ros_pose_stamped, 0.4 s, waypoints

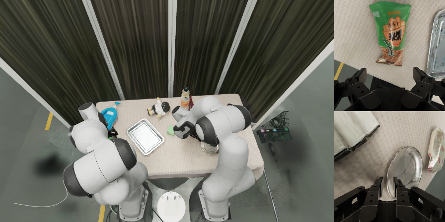R 351 -201 33, -29 -58 -76, -35 -68 64, 20. L 271 408 158, -22 -15 -96, 57 -82 0, 85. Camera -158 32 1224, 53 1 -85, 1 -100 -1
right_pose: {position: {x: 0.3509, y: -0.2010, z: 0.0330}, orientation: {x: 0.913, y: -0.220, z: -0.077, w: 0.334}}
right_gripper: {position: 0.0197}
left_pose: {position: {x: 0.2706, y: 0.4080, z: 0.1583}, orientation: {x: 0.945, y: 0.298, z: -0.129, w: 0.038}}
left_gripper: {position: 0.0845}

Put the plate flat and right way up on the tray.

right_pose: {position: {x: 0.3451, y: -0.2096, z: 0.0282}, orientation: {x: 0.913, y: -0.223, z: -0.079, w: 0.332}}
right_gripper: {position: 0.0199}
left_pose: {position: {x: 0.2704, y: 0.4081, z: 0.1582}, orientation: {x: 0.945, y: 0.298, z: -0.129, w: 0.038}}
left_gripper: {position: 0.0850}
